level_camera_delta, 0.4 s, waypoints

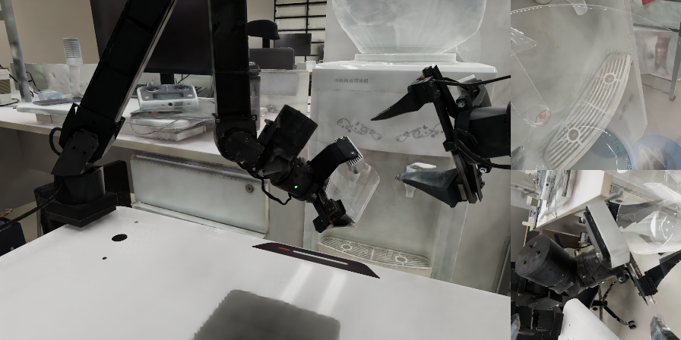R 178 118 430, -60 34 73, 45 89 -5, 87. L 153 263 561, 76 57 31, 13 33 -94, 73. Camera 230, 0 33 94, 100 0 0

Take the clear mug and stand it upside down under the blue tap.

R499499500500500500501 L517460486532549487459
